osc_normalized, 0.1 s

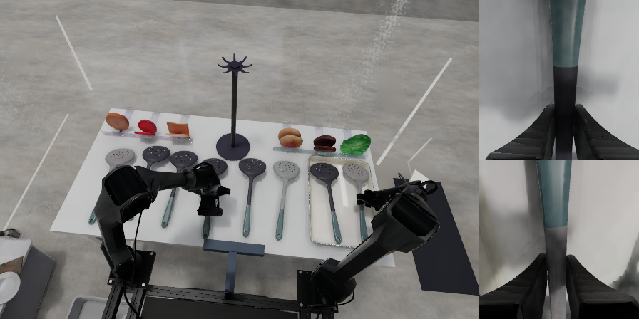R 299 -468 37, 25 26 -93, -7 96 26, 14. L 265 91 28, 20 8 -98, -7 100 7, 14. Camera -133 -40 913, 54 4 -84, 11 -99 3

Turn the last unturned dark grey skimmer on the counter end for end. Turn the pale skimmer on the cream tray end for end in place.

[0.000, 0.000, 0.000, 0.000, 0.000, 0.000, 1.00, 0.000, 0.000, 0.000, 0.000, 0.000, 0.000, 1.00]
